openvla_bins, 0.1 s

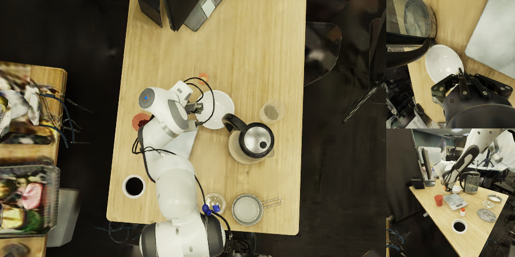R 17 -69 1432, 48 8 87, -87 13 47, 5. Camera 1447, 0 -13 -99

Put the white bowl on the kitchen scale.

121 125 122 128 128 128 0
